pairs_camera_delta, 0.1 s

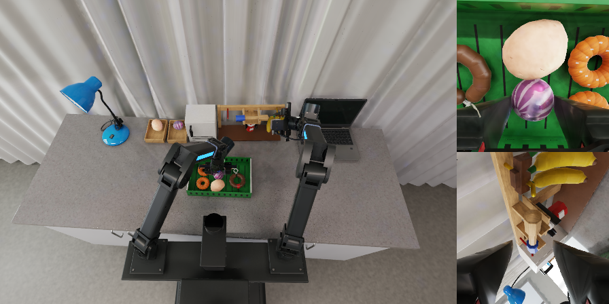R 216 -148 1105, -58 -24 78, 2 95 31, 48. L -48 107 1163, -1 50 86, -100 -2 0, 49. Camera 1094, 0 -50 -86

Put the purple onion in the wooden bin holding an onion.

R: position x=+0 y=+0 z=+0 | L: rotation rx=+0.1 ry=+0.1 rz=+0.0 grip=-42
